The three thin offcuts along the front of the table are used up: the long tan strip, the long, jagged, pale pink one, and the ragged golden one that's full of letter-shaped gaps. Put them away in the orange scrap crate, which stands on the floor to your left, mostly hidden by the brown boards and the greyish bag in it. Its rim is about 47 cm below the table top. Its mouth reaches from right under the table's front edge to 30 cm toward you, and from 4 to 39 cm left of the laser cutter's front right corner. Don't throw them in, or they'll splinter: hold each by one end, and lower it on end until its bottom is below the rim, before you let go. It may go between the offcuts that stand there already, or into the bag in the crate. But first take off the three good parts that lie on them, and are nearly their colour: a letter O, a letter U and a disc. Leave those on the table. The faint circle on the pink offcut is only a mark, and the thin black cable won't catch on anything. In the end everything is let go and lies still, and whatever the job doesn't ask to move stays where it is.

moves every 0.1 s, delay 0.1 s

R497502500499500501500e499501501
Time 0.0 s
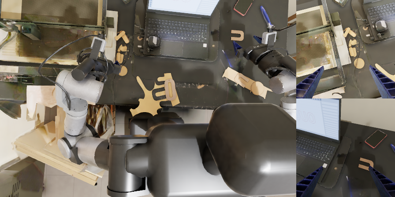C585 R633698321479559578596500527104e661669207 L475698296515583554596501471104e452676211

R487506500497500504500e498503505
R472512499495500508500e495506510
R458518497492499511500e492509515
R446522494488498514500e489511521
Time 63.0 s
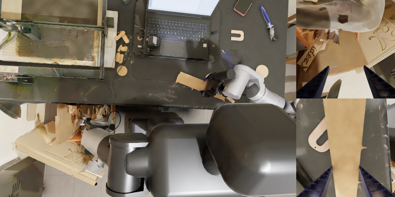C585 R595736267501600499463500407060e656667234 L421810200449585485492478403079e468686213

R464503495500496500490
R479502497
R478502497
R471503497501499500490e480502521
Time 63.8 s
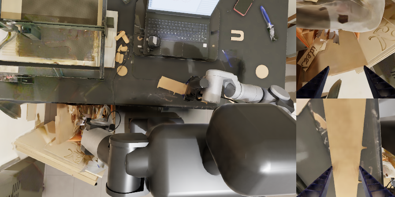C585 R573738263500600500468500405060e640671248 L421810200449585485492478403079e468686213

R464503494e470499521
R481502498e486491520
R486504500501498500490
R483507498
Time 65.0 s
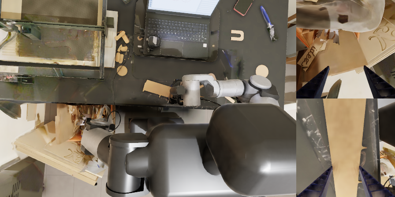C585 R556745260500600500471500404060e625671257 L421810200449585485492478403079e468686213

R500506500e500494506
R501505503
R500505502
R500504501
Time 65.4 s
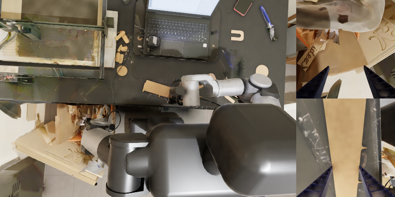C585 R556747260500600500471500404060e625670258 L421810200449585485492478403079e468686213

R500503501
hold
hold
hold
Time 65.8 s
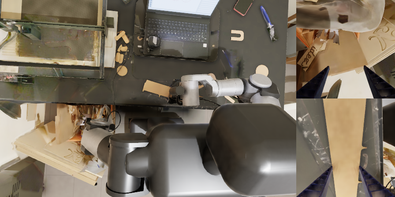C585 R556747260500600500471500404060e625670258 L421810200449585485492478403079e468686213

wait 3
R500500500500500500515
R500500500500500500515
R500500500500500500513
hold
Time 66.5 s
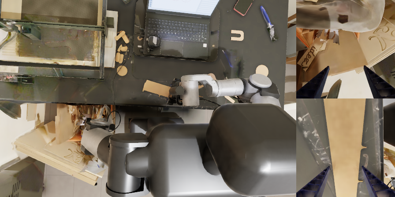C585 R556747260500600500471500404073e625670258 L421810200449585485492478403079e468686213

hold
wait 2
R501492500
R503483501
R509473504
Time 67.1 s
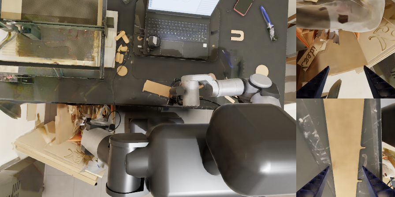C585 R556745260501600500471500404074e627669258 L421810200449585485492478403079e468686213

R514468506
R524468507
R533470508500501501500e534470507
R536478508500502500500e537469503
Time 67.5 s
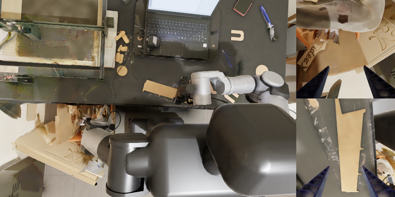C585 R567733261500600499470499405074e635663260 L421810200449585485492478403079e468686213

R533484509501502500500
R532488506
R533489506501502500500
R534490505501503500500
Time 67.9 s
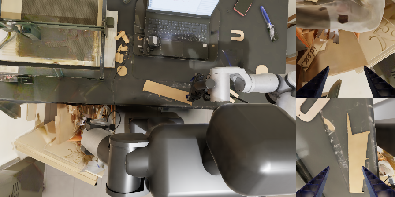C585 R581728265501600500468500405074e649653257 L421810200449585485492478403079e468686213

R534490504
R534490505500502500500
R534490505
R535491505500502501500
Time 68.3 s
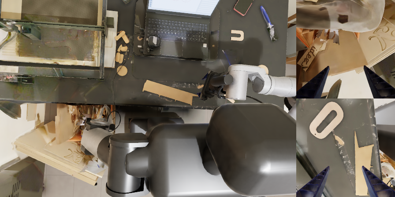C585 R595724267501600500465500406074e661644250 L421810200449585485492478403079e468686213

R520494503
R521494504500502500500
R527492504500502500500
R536491506500503499500
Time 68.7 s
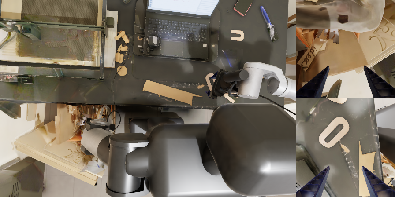C585 R605721268500600500463500407074e668635243 L421810200449585485492478403079e468686213

R521494503
R522494505
R528492505500502500500
R537491507501504499500
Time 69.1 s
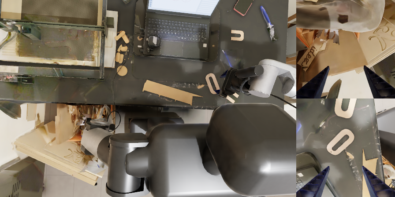C585 R616718270500600500461500408074e672627236 L421810200449585485492478403079e468686213

R521495504
R521495504
R528492505500501501500
R538490507500503500500
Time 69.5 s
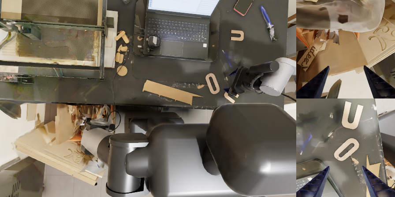C585 R627716271500600500460500408074e674618230 L421810200449585485492478403079e468686213

R535491506500504499500
R531492506500503499500
R525493505
R521495504500502500500
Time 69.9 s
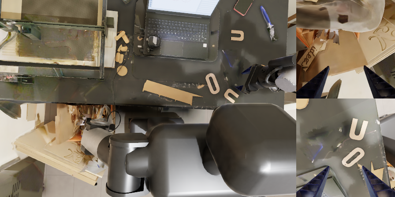C585 R639712273500600500458500409074e675610224 L421810200449585485492478403079e468686213

R512497502
R510497502
R510497501
R511497502500502499500
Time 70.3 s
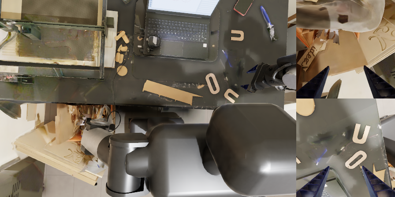C585 R644711274500600500457500410074e675607223 L421810200449585485492478403079e468686213

R508498501
R507498501
R507498501
R507498501
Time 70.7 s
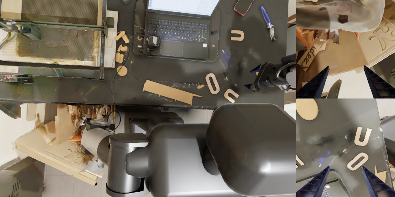C585 R647710275501600500456500410074e675606222 L421810200449585485492478403079e468686213

R507498500
R504499500
hold
hold
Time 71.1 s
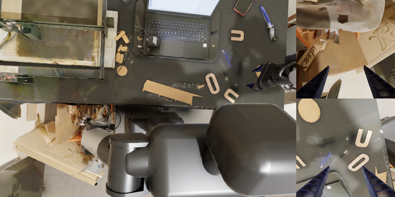C585 R648710275501600500456500410074e674605222 L421810200449585485492478403079e468686213

hold
L501501499500499499500e499499500
L505503498501498497500e495497500
L511504497503496493500e488494499
L518505497504493489500e481489499
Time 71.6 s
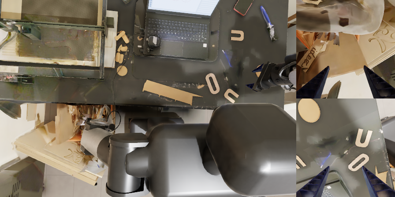C585 R648710275501600500455500410074e674605222 L424812200454587486494481402079e465685213

L525505498505491485500e478487499
L533503501506490482500e475484498
L540498503506489480500e472480497
L548492508507487478500e471476498
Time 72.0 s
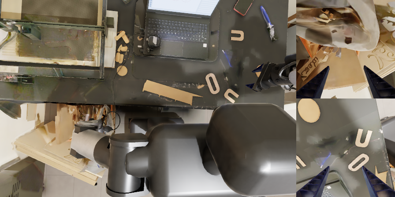C585 R648710275501600500455500411074e674605222 L436813200478597488504489401079e455678212

L554483514507486476500e470472498
L558472519506487474500e470468498
L562462523506487473500e471465499
L564451525505488473500e473463499
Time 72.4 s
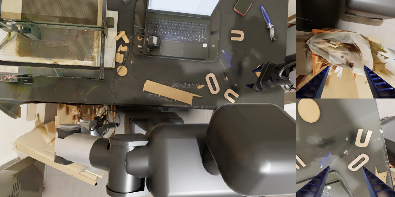C585 R648710275501600500455500411074e674605222 L460802208516599497521493402079e443666211

L565442524504490473500e476462500
L564434523502492473500e479461500
L562429518501495473500e482462501
L558427514500498475500e486463500
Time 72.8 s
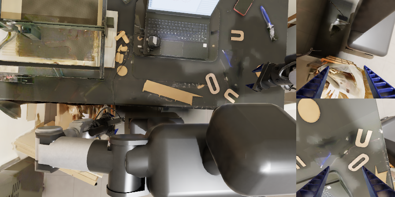C585 R648710275501600500455500411074e674605222 L485776216553585504528487405079e434650212

L552428509498499478500e489465500
L545431504497501481500e491468501
L537439499497502483500e494472501
L529450496498502487500e496478502
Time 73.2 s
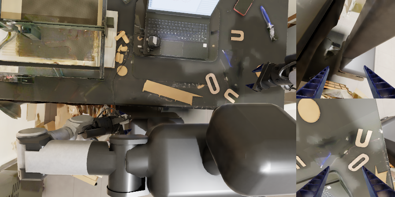C585 R648710275501600500455500411074e674605222 L504748218575567500522475406079e430638212

L521463496498501491500e497483501
L513477497499501494500e499490501
L505491499e500496500
L500498500
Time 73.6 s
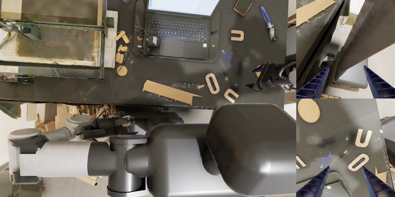C585 R648710275501600500455500411074e674605222 L510738217580560498519472406079e430633212

hold
hold
hold
L501500504500501500500e500501503
L506502516503504498500e501508507
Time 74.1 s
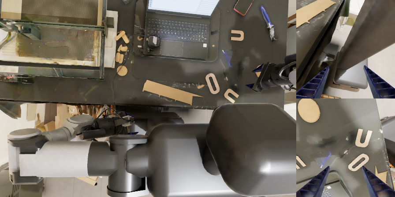C585 R648710275501600500455500411074e674605222 L510738217580560498518472406079e430634214

L513503532507508495500e503517514
L518504545510511495500e506523521
L520505554511514496500e509525529
L521505560511517497500e513526536
